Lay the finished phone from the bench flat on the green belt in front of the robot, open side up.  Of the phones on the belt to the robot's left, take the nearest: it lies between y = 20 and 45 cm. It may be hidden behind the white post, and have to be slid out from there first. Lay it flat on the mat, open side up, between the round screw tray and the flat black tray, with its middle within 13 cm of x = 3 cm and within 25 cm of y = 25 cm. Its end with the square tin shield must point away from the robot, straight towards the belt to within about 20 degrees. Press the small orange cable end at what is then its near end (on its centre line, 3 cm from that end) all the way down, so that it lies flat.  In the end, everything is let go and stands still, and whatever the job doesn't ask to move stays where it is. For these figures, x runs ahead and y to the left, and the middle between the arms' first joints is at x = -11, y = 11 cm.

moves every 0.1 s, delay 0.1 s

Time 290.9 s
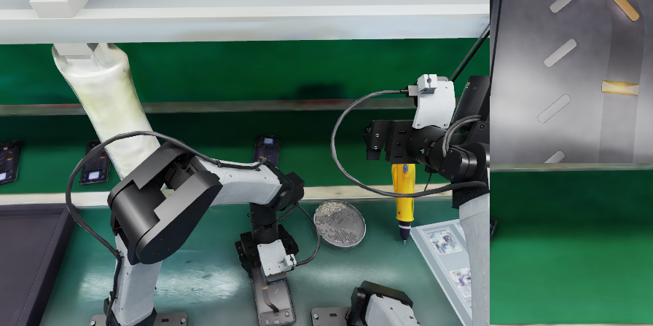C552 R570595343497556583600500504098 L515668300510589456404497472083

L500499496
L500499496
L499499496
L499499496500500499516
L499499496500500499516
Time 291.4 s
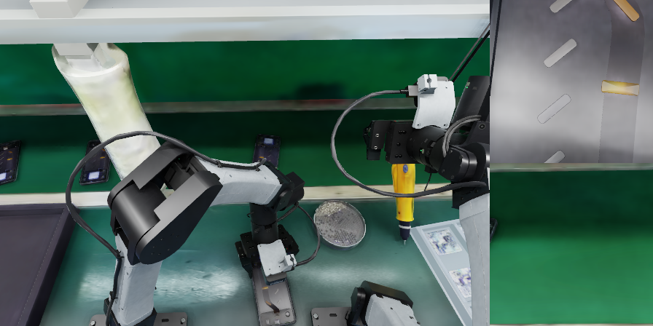C552 R570595343497556583600500504098 L515668300510589456404497472084

L499499496500500499514
L499499497
L499499497
L499499497
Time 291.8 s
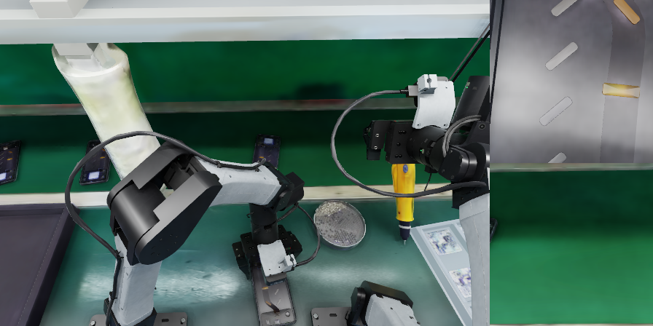C552 R570595343497556583600500504098 L515668300511589456404497472098

L499488497
L499476497
L498466497
L499456498
L500456494503500499500
L499462489505501500500
L498476477510503503460
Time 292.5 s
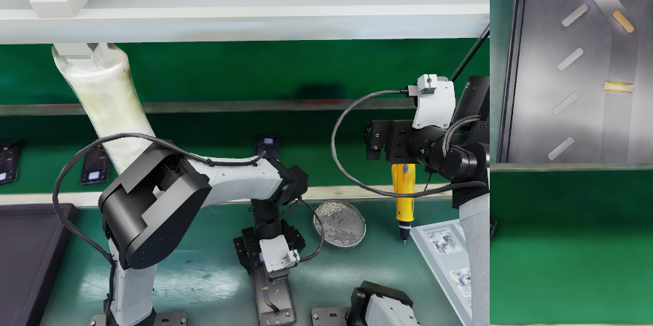C552 R570595343497556583600500504098 L516661300511590458404499473098

L498487471514504504460
L498495468518503504460
L500499471521502503460
L504499477523501501460
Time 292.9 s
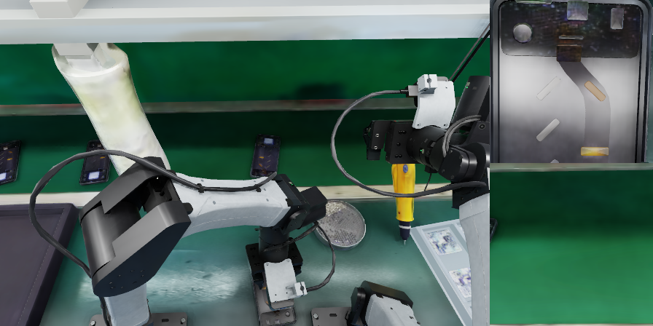C552 R570595343497556583600500504098 L516661288501596471402495481031

L507499480523501499470
L507498485521500498485
L506497488518499497500
L505494495514497496500
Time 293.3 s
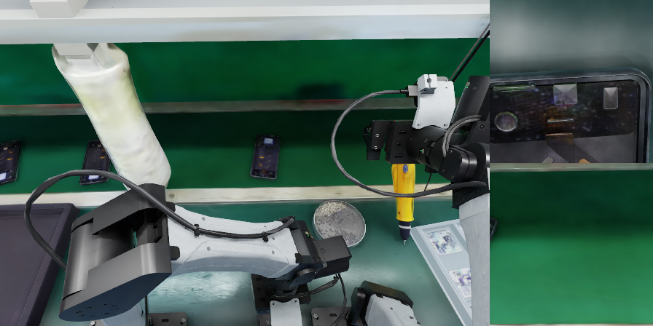C552 R570595343497556583600500504098 L517664279496600491401495487000

L504492498510497496500
L504490502507497496500
L503489503504498496500
L503489502502498496500
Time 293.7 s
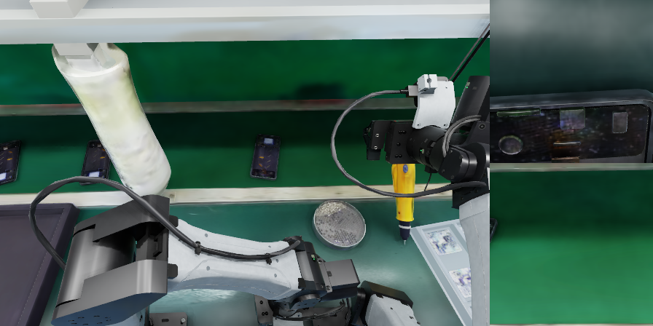C552 R570595343497556583600500504098 L518664279496600499401496485000

L502489501501499496500
L502489500501499496500
L502489500500499496500
L501491500500500497500
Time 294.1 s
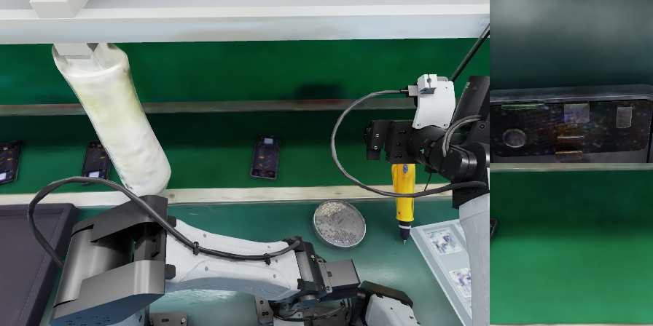C552 R570595343497556583600500504098 L519663279498600500401498484000

L500494499
L499498499
hold
hold
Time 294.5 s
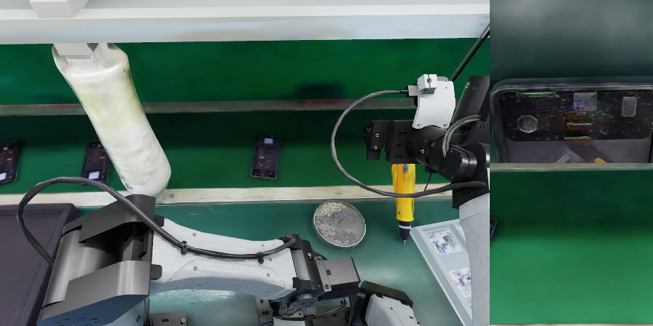C552 R570595343497556583600500504098 L519662279500600500401500484000

hold
hold
hold
hold
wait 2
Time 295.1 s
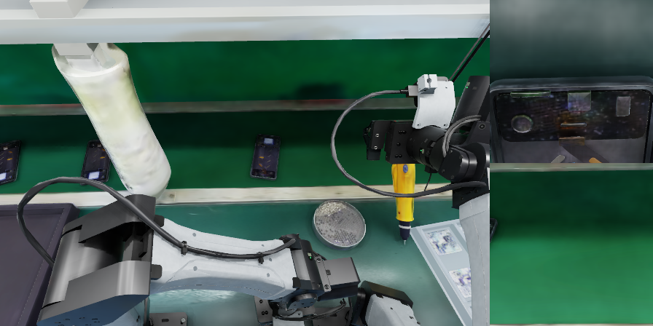C552 R570595343497556583600500504098 L518662279499600500401499484000

hold
L499502500
L497505501500499500500
L496507501
L496507501
L499508501
L502509502
L503509502
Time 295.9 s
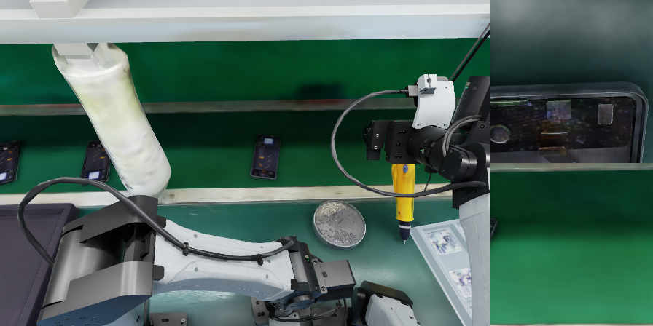C552 R570595343497556583600500504098 L516664279497600500401497484000

L503509502
L503510502
L502512502
L502513501
